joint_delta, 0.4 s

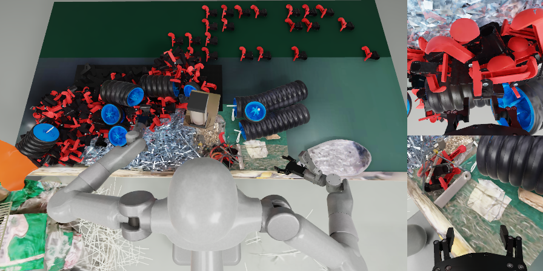R joints -57 55 28 -89 40 -9 60, 244 -386 131, 48 68 -56, 75 -65 -15, 71. L joints -29 69 57 -108 93 -16 -35, 493 327 179, 77 1 -64, 0 100 1, 34. Camera 31 0 1281, 30 2 -95, 1 -100 -1

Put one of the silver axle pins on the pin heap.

L501527494465481500487502
